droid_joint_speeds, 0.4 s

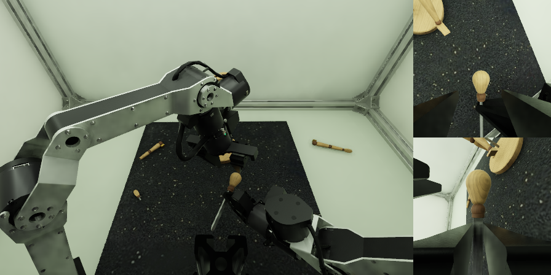R joints 61 71 15 34 17 78, 210 -25 122, 68 63 -38, -5 -47 -88, 11. L joints -46 108 102 -69 10 -21, 257 -26 184, 3 -30 -95, -47 -85 25, 54. Camera -44 9 591, 70 4 -71, 3 -100 -3

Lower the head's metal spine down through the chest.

[0.00, 0.00, 0.00, 0.00, 0.01, 0.00, 1.00, -0.08, 0.04, -0.02, 0.04, -0.14, -0.09, 0.38]
